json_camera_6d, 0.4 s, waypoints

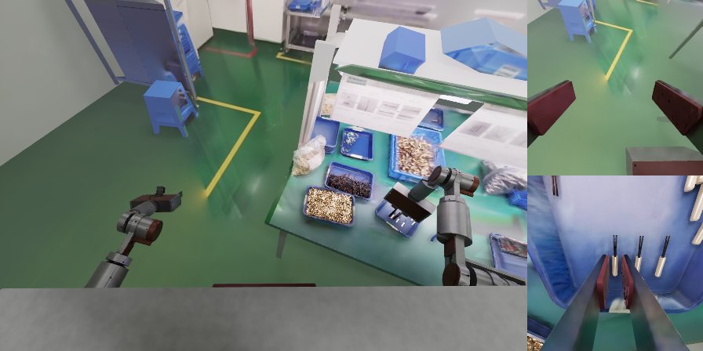R 566 173 947, 0 58 81, 68 60 -43, 12. L -404 83 940, 1 -19 98, 100 -2 -2, 84. Base. Camera 886, 0 -59 -81
{"right": {"position": [0.566, 0.173, 0.947], "rotation": [0.736, -0.547, 0.398, 0.677, 0.599, -0.428], "gripper": 0.012}, "left": {"position": [-0.404, 0.083, 0.940], "rotation": [-0.023, -0.982, -0.190, 1.000, -0.020, -0.016], "gripper": 0.084}, "base": [0.000, 0.000, 0.000]}

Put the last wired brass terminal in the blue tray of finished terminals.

{"right": {"position": [0.566, 0.173, 0.947], "rotation": [0.738, -0.545, 0.397, 0.674, 0.601, -0.429], "gripper": 0.020}, "left": {"position": [-0.404, 0.083, 0.940], "rotation": [-0.024, -0.982, -0.189, 1.000, -0.022, -0.017], "gripper": 0.084}, "base": [0.000, 0.000, 0.000]}
